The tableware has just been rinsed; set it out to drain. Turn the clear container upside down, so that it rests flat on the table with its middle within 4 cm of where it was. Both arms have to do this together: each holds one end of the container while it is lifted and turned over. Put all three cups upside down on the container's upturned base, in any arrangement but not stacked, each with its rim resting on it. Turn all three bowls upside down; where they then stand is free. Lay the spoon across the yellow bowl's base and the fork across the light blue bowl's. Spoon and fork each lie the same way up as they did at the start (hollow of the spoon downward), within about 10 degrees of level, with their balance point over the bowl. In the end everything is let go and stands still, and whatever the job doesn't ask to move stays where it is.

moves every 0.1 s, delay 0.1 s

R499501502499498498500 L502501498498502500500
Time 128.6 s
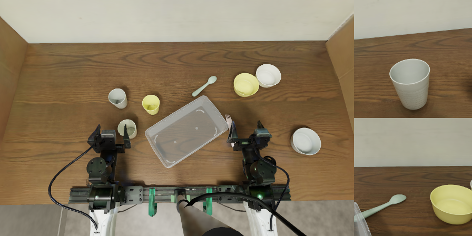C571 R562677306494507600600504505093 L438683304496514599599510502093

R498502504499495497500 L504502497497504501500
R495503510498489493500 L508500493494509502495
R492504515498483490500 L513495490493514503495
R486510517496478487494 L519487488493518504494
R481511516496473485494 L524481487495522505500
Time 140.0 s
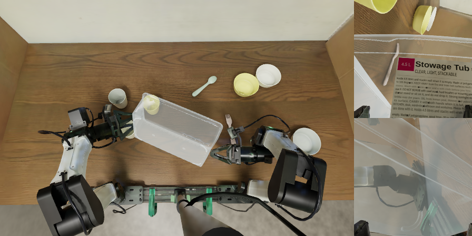C571 R531685279402518509519596519063 L459686308583535544514411544062

R510481514473522511500 L531494460469500485500
R510487510472518510500 L532492459471500485500
R509492508472513508500 L533490460473500486500
R509496507472510505500 L534488462475500487500
R509500507472507503500 L534489463474499487500
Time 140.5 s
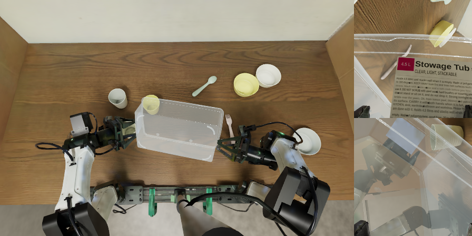C571 R536681285405515529511598485063 L461686301574552543506431572062

R509501509471506502500 L536489463473499486500
R508505510471505501500 L537490466473499485500
R506508510470504501500 L538490470474499485500
R505512509469503502500 L538492474474499485500
R503516509468503502500 L538493477475498484500
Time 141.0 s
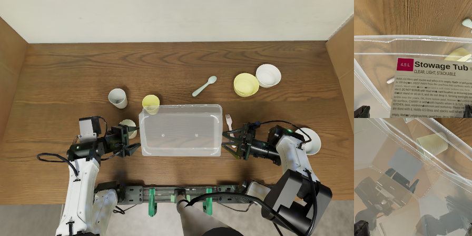C571 R542684291408527529512589455063 L465690293565568534496458591062

R501521509468502502500 L538496482475498485500
R498524507468501502500 L538501485474498485500
R495530505468500502500 L536509490474498487500
R493532504470500502500 L535512495475498488500
R490519499477500504500 L532502496483500486500
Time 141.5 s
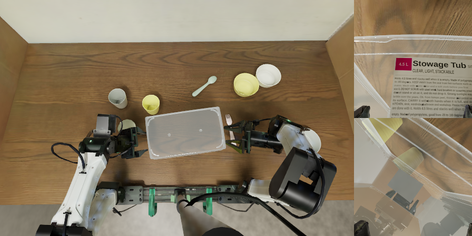C571 R546697298411542520516568429063 L470699290558579518487487598062

R488517495481500505500 L531501498487500487500
R486515496486501505500 L530500502490501487500
R485513495488500506500 L529499501490501486500
R483510492488500507500 L528498501492501487500
R483508492490500508500 L528495503495501487500
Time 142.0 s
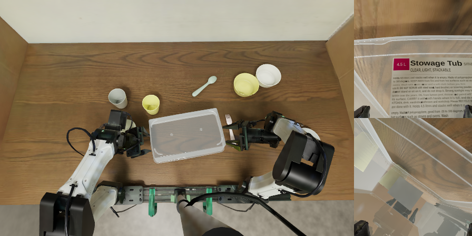C571 R548706300414548515518557419063 L471707291553584508485500599062

R483507491491500508500 L528495503495501487500
R482504490492500508500 L528494502495501486500
R481502489493500508500 L528492502496501487500
R480502487494500508500 L527493502497502488500
R479502485494499509500 L526494502497502489500
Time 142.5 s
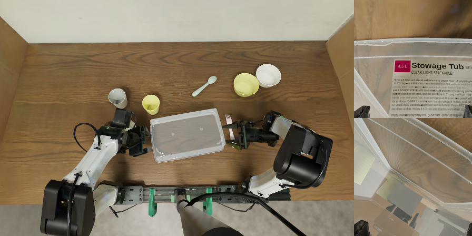C571 R549711302415551516517554418063 L472711292551586506484502599062

R479503484494499509500 L526496502497503490500
R478503483493499509500 L527495502498503489500
R478502482493499509500 L527493501498503487500
R478500482492499509500 L527490500498502486500
R478499481492498509500 L528489499498502485500
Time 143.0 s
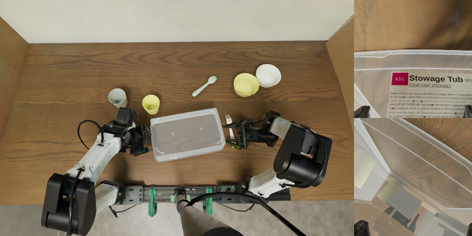C571 R549712303416551517517556419063 L472713293547588505485502599062

R478499481492498509500 L528489499498502485500
R478499481492498509500 L528489499498502485500
R478499481492498509500 L528488499498502485500
R478499481492498509500 L528488499498502485500
R478499481492498509500 L528488499498502485500
R483499484493498508500 L522490499498502487500
R487499487495499506500 L517492498498502489500
R493500492496499504500 L510494499499501492500
R499500495498499503500 L503496499500501495500
R503500498499500501500 L498498499500501497500
R508500502501500499500 L494500499500500499500
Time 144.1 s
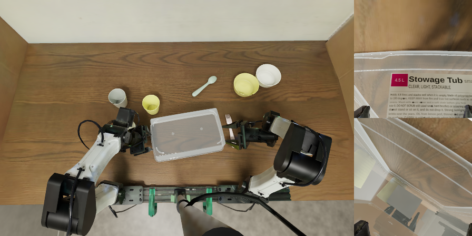C571 R549712302415550516516554417063 L472713293547588506485502599062

R508498503 L495499499
R507498503503500499500 L495499499
R507492503503501498500 L492493497501501501500
R507485503503501498500 L489488495501502502500
R510468505504500497500 L482476495504505505500
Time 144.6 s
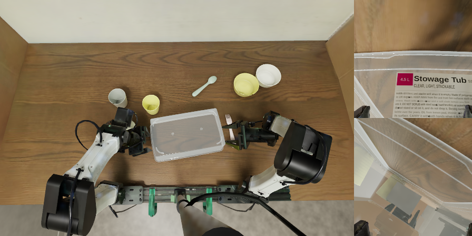C571 R548711301414549513516551416063 L470711291547588503486504599062

R513454507506499496500 L476468495506507507500
R520448512513496493500 L475468506509510510500
R525450514517493492500 L477473516510512512500
R515457513522493493500 L483482526509514515506
R503463512526494495500 L486490530507515517506
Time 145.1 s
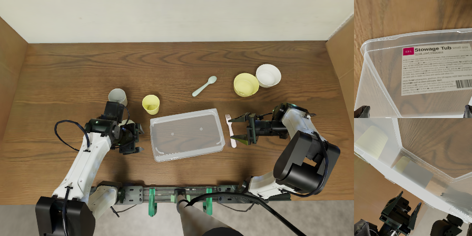C571 R553692305414549513520556420063 L465697293540591505497495600064

R487464508527498499506 L491497533505516518508
R476462508527501504506 L495500534504517519505
R478470505520501505500 L494503524503512515500
R474472500513503509500 L495504524503512516506
R472472502515504510500 L496503528502514517506
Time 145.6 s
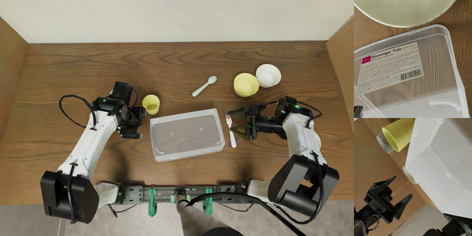C571 R547681309414544526522579443068 L465694306526597505517490598074

R476475497510503509500 L496503524502512514500
R475471495507503511508 L495504526502513515505
R473473499509503511508 L497502529502514517505
R469468497511503512507 L501502539503518519508
R468467493507503514500 L500504540503519520506
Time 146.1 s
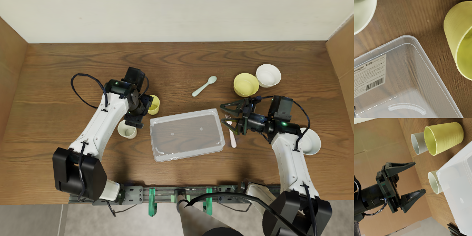C571 R536668312412527539517595475077 L469692319512599505536491593083

R471474493502503514506 L498506537503519520507
R476482496498503512505 L497506532503517518505
R485490500496505509500 L495507525502514516500
R490492503498506506500 L493510518501511514500
R492493504500507505500 L492513513501508512500
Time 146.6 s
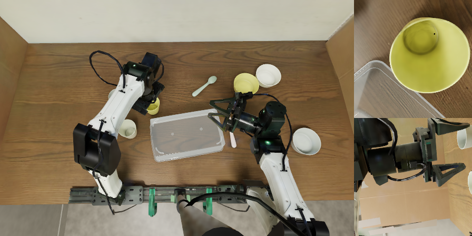C571 R525658311408509539505599488083 L472692332497600509555494584090

R493492504503506503500 L492514510500507511500
R496494504502506503500 L493513509500506509500
R498495504503506502500 L494511508500505508500
R499497504502506502500 L493510506500504508500
R499498504503506501505 L493511505500503507500
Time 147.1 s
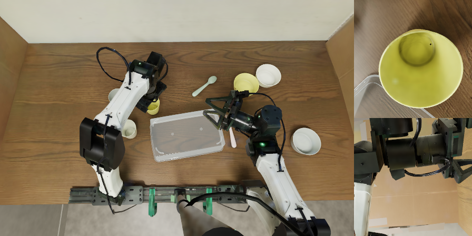C571 R521654311409504540502600493083 L472694334492599509560498580090

R499497504504505501505 L493514505500503507500
R498496504504505501500 L493516504500503506500
R499498504503505501500 L493516502500502506500
R501501504501505501500 L492515499498502506500
R504503504500505501500 L491515496497501507500
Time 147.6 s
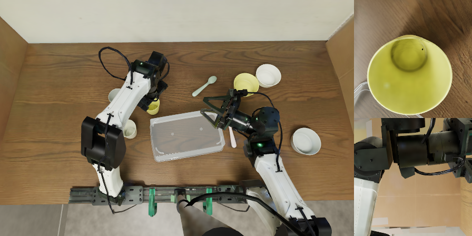C571 R519652311409501541500600498087 L472695336492599512562496578090

R504504504500505500500 L491515496497501506500
R504504503500505500500 L490515496497501506500
R504503503500505500500 L490515496497501506500
R503502502500503500500 L492514496497500505500
R502499501 L494509498498500504500
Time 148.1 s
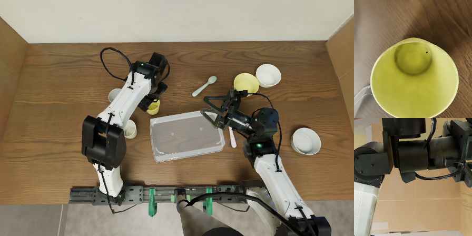C571 R520653312410502544500600497087 L471698335488599510563500578090

R501498500 L497504499
R501498499
hold
hold
hold
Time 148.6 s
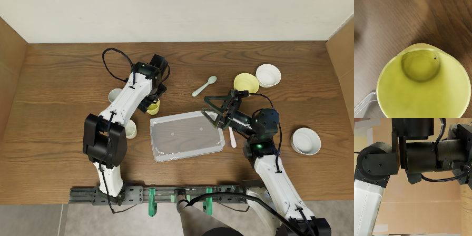C571 R520653312411501545500600498087 L470699335486599509563502578090

hold
L502507501499500499500
L503514501498500500500
L503525500
L502533498
L501530497
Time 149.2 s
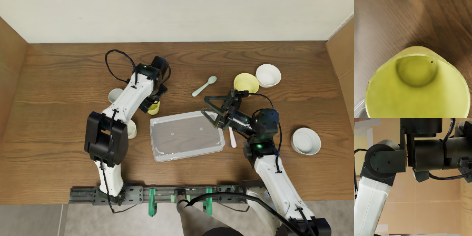C571 R520653312411501545500600498087 L471705336486599509563502578090

L500524496
L500513498
L501506498
L501503499499499499460
L501502500499499499460
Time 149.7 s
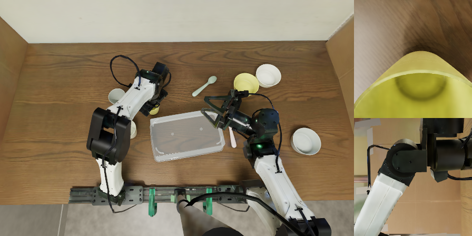C571 R520653312411501545500600498087 L470711335485599508563503578076

L501502499499500499460
L501502499499500499460
L501502499499500499460
L501503499
L501503499
L501503499
L501490500
L501478500
L502459504502500499490
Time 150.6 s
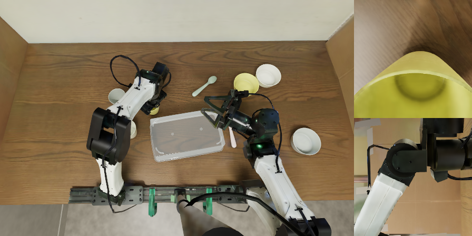C571 R520653312411501545500600498087 L470711333485599505563506578076

L504440512506500498490
L504436515508500498490
L504439514509500498490
L502456511508500498490
L501469510508500498490
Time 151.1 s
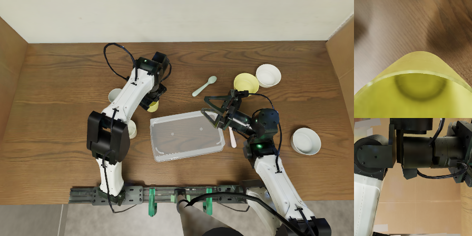C571 R520653312411501545500600498087 L471695335485599504563506578076

L500477507506500499490
L500478506506500499490
L500479506506500499490
L500480506506500499490
L499482505506500499490
